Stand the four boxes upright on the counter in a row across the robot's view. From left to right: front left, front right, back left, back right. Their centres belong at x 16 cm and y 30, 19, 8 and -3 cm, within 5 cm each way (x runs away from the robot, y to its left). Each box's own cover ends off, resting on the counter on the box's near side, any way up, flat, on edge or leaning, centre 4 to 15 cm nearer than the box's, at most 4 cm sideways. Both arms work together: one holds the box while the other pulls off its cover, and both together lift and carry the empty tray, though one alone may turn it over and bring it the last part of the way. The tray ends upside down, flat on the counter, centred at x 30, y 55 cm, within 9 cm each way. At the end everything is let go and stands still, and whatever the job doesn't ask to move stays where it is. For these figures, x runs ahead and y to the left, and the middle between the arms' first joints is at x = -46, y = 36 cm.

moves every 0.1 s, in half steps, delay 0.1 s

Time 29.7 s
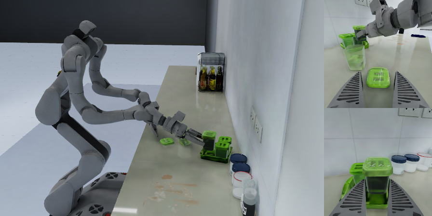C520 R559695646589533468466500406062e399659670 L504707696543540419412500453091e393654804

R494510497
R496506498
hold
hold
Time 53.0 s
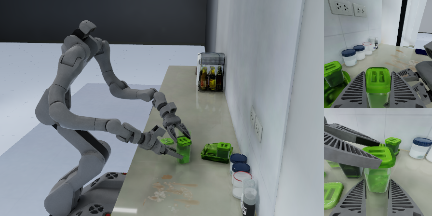C520 R523707631577553535541500409064e375647617 L529686633540537416410500457070e434650764

R498504500500500500522
R502496500500500498505
R502496500
hold
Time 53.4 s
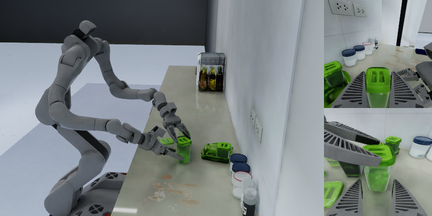C520 R522708631577554535541500409085e375647617 L529686633540538416410500457070e434650764

hold
R483490494
R465484489
R463482475 L490502501
R469484467 L482502502
R489482449500502500500 L464506505500496500500
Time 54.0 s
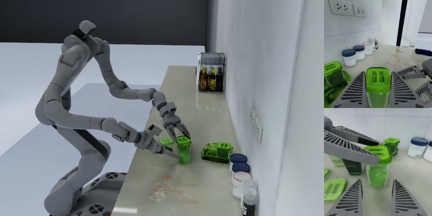C520 R517704627577554535541500409085e370645615 L528686633540537416410500457070e432651764

R502484440500504500500 L450506505
R514484432500508500500 L438510506500496502500
R522480434500508498500 L440512508500494502500
R530476437500510496500 L435514508
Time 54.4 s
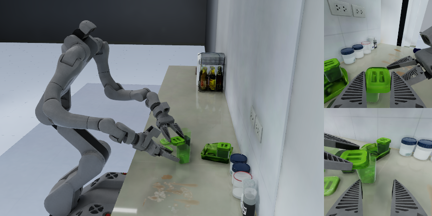C520 R517702616578554532538501408085e371643613 L519686634543537418411500454070e423655766

R534470440500512496500 L431514509500496502500
R541464464502516496500 L444518507
R544462482502522498500 L454520504500498500500
R551456505502528498489 L472534501
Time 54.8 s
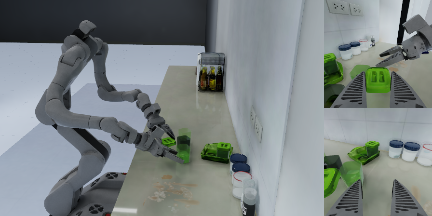C520 R524698607581553524529500404085e375644613 L508689636545538419413500452070e413659768

R554452515500534496489 L480548496500498502500
R553454525502536496495 L485562495
R549460533504534498500 L485566491502500502500
R552460537504534498500 L487564491
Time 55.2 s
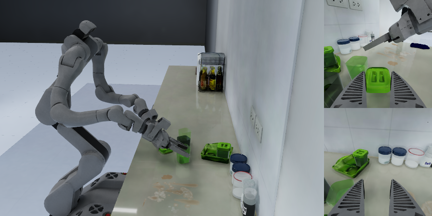C520 R533690608585552503504499400073e381651622 L504700637546539420413500450070e409660769

R554460541502532496500 L491560491
R555468547502526496500 L495548492
R552476543502520498500e570518582 L497536494
R551486545502516498500 L499522494
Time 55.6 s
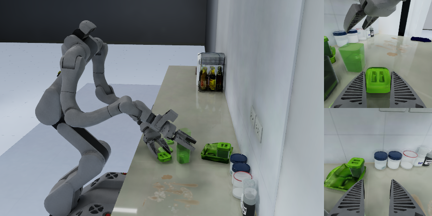C520 R543685616584551484482499402073e393657638 L503712636546540421413501451070e410660768

R547494550504512498500 L499512494
R543500550504510500500 L501500494
R543502550502510500500 L500498496
R542506556502508500500 L500498496500500502523
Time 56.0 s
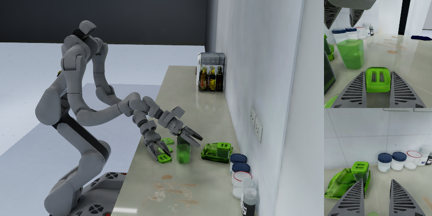C520 R551686625582552477474500404073e403658651 L503715636546540420413501451070e410659768

R538510557502508500500 L500496496500500502523
R533516555502506502500 L498496496498500500514
R532518557 L498496496
R527518552500502500500 L494492503
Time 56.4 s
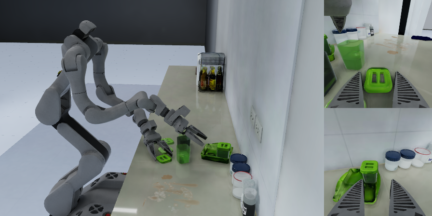C520 R558690637580554474469500405073e409657660 L503714636546540420413501450090e410659768

R520518542 L491488511
R515516533502502500500 L491488513
R510508517 L495494509
R507498507 L493492511
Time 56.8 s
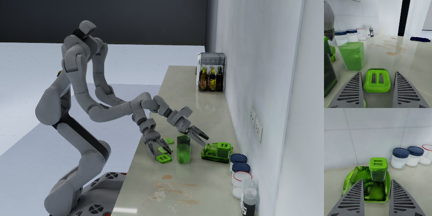C520 R561694645580554474468500405073e411656665 L502712637545539420413500451091e409660770

R504494500 L491488515
R504496500 L494488517
R504496500 L495492515
R504496500 L495494513
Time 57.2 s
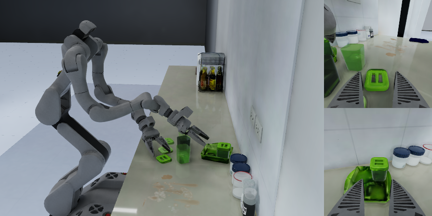C520 R561694645580554474468501405073e412656666 L500709639545539420413500451091e407660771

L497496512
L497496512
L497494510
L497494510
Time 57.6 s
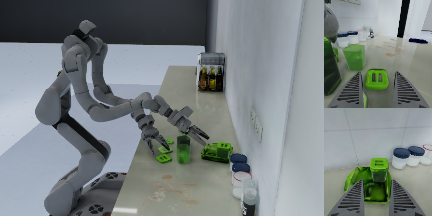C520 R562694645580554473468501405073e412656666 L499708640545539420413500451091e405660773

L499498508
L501502506
L503502506
L502502504
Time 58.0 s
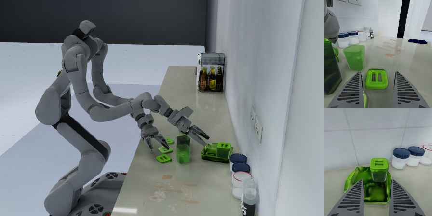C520 R562694645580554473468501405073e412655666 L499707641545539420413500451091e404661773

hold
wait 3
R521516490500502500500
R542530480500504500500
R550534477500504500500
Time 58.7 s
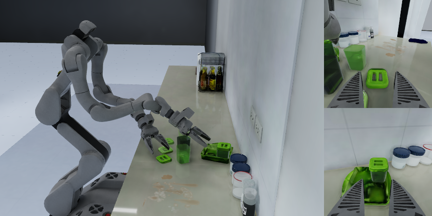C520 R564697643580554472467500406073e414655666 L499707642545539420413500451091e404661774

R552530479500504500500
R545524484
R537518488
R529516491
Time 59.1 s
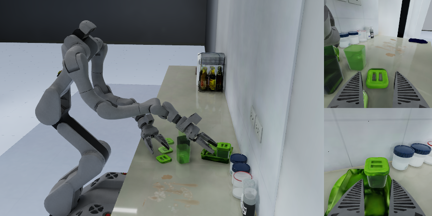C520 R573703639579554470465500406073e422651665 L499707642545539420413500451091e404661774

R525512492
R524510494
R522510494
R512504499
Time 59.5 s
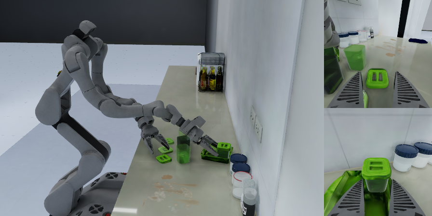C520 R578706637579554470465500406073e427648665 L499707642545539420413500451091e404661774

R506500501
R502500502500500500460
R500500502500500500460
R500500502500500500460
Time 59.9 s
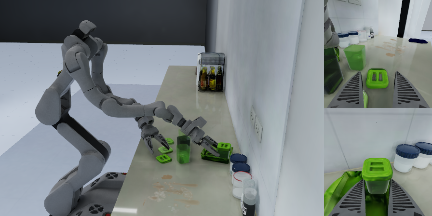C520 R579707637579554470465500406067e429647665 L499707642545539420413500451091e404661774

R500500500500500500460
R500500500500500500460
R498484500
R496470502
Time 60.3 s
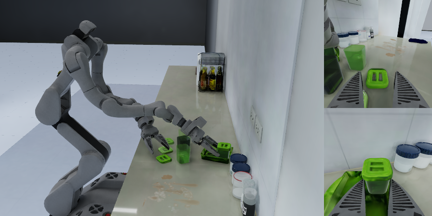C520 R579706638579554470465500406067e429647665 L499707642545539420413500451091e404661774

R490454501
R484446502
R488468497
R492496497
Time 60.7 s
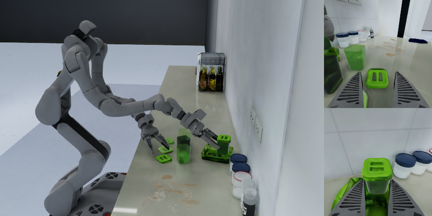C520 R579694639580553470465500406067e428647665 L499707642545539420413500451091e404661774

R491510495
R495508494
R495508492
R495508494
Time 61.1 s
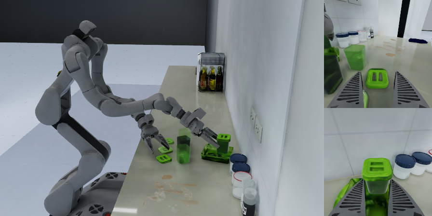C520 R578695639579553470465500406067e427648665 L499707642545539420413500451091e404661774

R496506496
R498504496
hold
hold
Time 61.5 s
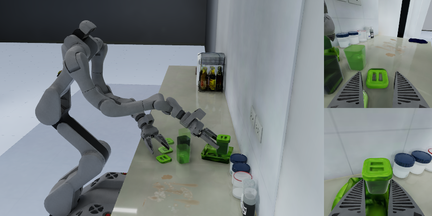C520 R578695639579554470465500406067e426648664 L499707642545539420413500451091e404661774

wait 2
R482494480500490500490 L500482500
R466486461500480500490 L500464500
R454486444498478500490 L500456498
R450490445498478500490 L500458496498498500500
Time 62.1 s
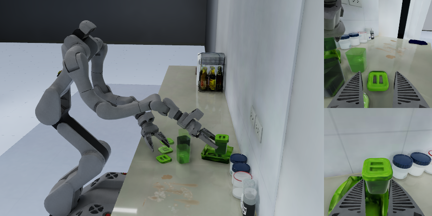C520 R574693634582554478474501404067e422651657 L500703642546540420413500450091e404661773

R449494447498478500490 L499460494
R447498447496478502490 L499462492
R447504449496480502490 L501466492498500498500
R447504449498480500490 L501468490
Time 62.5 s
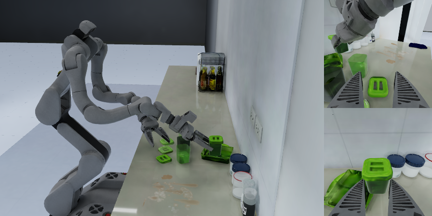C520 R564691624584554492490501401067e412653640 L500695641547539421414500449091e403661772

R447506451498480500490 L501472490
R447506449498482500490 L503474490
R447508453498482500490 L505480487
R445510455498480500490 L505484487
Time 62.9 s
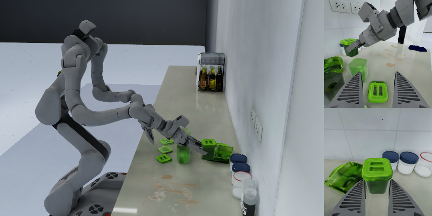C520 R552692614584554505505501400067e400650625 L501690640547538420414500449091e404661771

R442512459498480500490 L507488485
R440512462498480500490 L508492483
R439516472498476500490 L514496477
R437518476498474500490 L519496472
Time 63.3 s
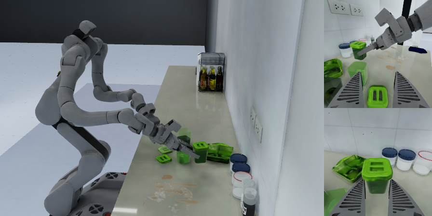C520 R542693608583553517519501402067e392646616 L502689637547538420414499449091e407660769

R436524480498474502490 L523492470
R434528482498472502490 L525492467
R438530484498474500490 L530492461
R444532485498478498490 L534490457
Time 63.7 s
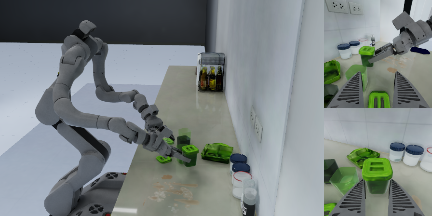C520 R529698605578554533538501408067e386641609 L507689632547539421414500449091e412659764

R461534494498486500490 L534488455
R478532500 L530488457
R486524505 L524488461
R489520507 L521488470e541484492
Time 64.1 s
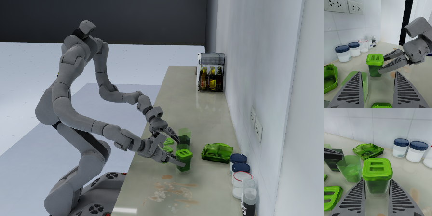C520 R523702603575554538545500411067e384641608 L513689624547539421414500449091e419656758

R491520509 L516490474e538484498
R495518509 L517494484
R495516507 L513496485
R497510506 L508494483
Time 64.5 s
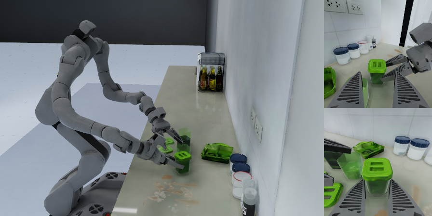C520 R522705603575554538545500411067e384641609 L517689620547539421414500449091e425653756

R499508506 L507492485
R499510508 L505492487e525490506
R499508508 L505494487e527490507
R501506508 L511498493
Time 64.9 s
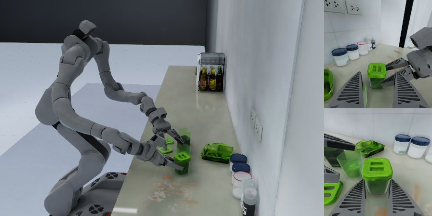C520 R521707603575554538545500411067e384642610 L518688618547538420414500449091e428651755

R501504506 L507496493
R501502506 L499494494
R501502506 L497494494
R501502506 L497496494
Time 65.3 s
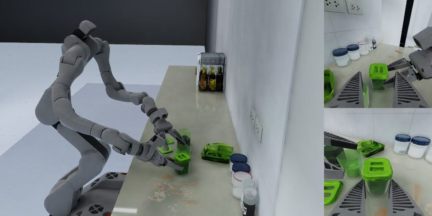C520 R521707603575554538545500411067e384642610 L519688618547538421414500449091e430650755

R501502506 L498496496
R501502506 L498496496
L498496496
hold
hold
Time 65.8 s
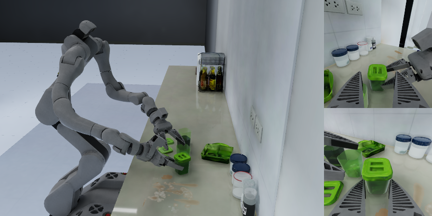C520 R521707604575554538546500411067e384642610 L519688617547538420414500449091e431650755

hold
L511512485
L521524468
L524524461
L524520461
L521514468
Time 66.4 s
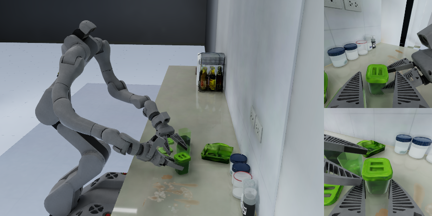C520 R521707604575554538546500411067e384642610 L522693611547538420414500450091e435646750

L518508474e540462478
L514504481e537466486
L519504492
L510500495
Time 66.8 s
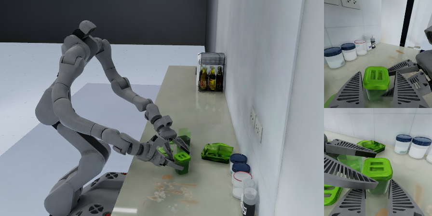C520 R521707604575554538546500411067e384642610 L525695606547538420414500449091e442639746

L500498496
L500500498500498500495
L500500500500498500495
L496502498500500500493
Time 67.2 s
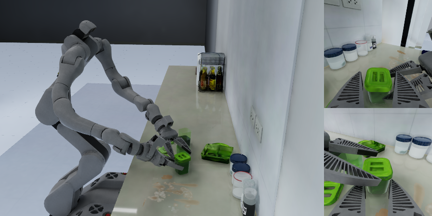C520 R521707604575554538546500411067e384642610 L526695606548538421414500449087e442638744

L496504500500500500493
L498502500500500500493
L500502500500500500493
L500500500500500500493
